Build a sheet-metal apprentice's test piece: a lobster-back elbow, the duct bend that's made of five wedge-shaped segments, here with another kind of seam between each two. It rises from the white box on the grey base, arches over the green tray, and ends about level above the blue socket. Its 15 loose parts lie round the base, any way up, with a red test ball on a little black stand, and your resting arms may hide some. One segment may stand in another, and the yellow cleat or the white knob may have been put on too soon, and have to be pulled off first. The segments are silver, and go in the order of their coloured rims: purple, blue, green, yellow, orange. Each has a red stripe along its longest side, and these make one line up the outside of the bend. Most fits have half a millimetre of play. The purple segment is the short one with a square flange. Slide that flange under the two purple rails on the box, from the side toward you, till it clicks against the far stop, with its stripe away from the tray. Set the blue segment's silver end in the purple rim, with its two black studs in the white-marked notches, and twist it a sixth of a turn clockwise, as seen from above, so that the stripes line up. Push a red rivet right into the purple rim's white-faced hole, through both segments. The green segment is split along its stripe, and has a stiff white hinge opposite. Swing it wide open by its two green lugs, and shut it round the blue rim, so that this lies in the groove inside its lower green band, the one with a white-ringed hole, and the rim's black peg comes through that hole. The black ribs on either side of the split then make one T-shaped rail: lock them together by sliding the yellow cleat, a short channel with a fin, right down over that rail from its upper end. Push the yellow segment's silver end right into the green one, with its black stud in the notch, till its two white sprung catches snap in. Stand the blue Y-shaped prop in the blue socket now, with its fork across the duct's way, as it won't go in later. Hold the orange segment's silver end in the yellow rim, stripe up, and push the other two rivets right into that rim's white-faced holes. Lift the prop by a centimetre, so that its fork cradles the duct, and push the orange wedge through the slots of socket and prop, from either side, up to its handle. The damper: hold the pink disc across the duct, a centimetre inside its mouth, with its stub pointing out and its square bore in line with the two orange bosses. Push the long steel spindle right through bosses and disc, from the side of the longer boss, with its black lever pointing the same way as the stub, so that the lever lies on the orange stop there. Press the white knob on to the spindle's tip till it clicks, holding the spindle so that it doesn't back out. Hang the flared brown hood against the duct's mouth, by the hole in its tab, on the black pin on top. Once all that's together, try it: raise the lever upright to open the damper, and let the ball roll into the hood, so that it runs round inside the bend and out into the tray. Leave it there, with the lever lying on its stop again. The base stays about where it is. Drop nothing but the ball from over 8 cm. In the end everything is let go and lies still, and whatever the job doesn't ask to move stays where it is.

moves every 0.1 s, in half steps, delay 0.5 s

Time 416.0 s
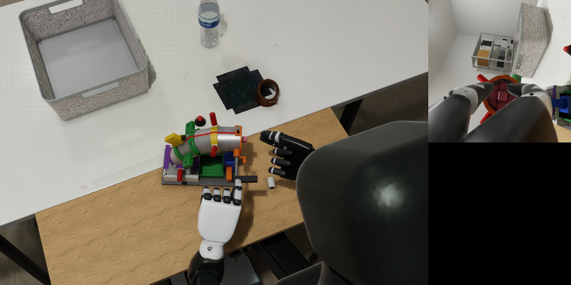C561 R529734381419493559502599515015e629736340 L514738353549501587500400501011e487764253

L499500508
L498500506
L498500506
L498500504
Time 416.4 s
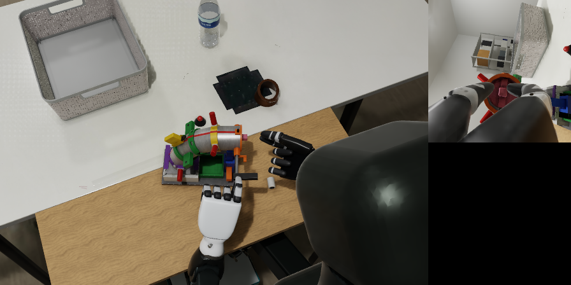C561 R529734381419493559502599515015e629736340 L514738355549501587500400502011e487764254

L498502504
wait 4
L498500504
L499500508
L499500513
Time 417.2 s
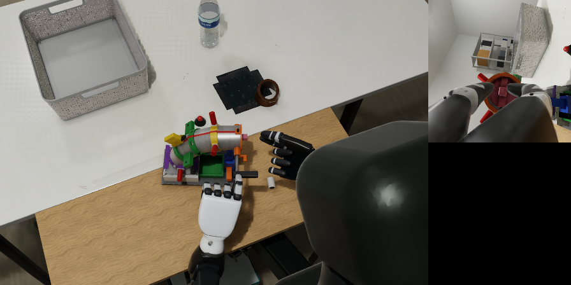C561 R529734381419493559502599515015e629736340 L514738356549501587500400502011e487764256

L499500513
L499500513
L499500513
L499498513
L499500513
L500500511
L500500511
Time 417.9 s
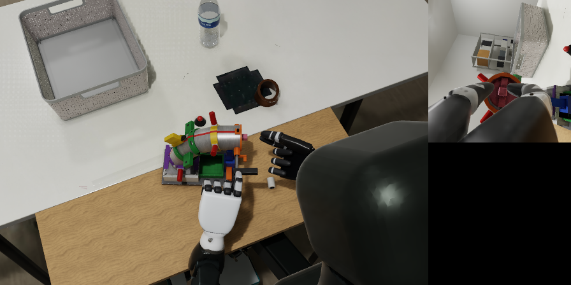C561 R529734381419493559502599515015e629736340 L514737358549501587500400502011e487763258

L500500511
L499500513
L499500508
hold
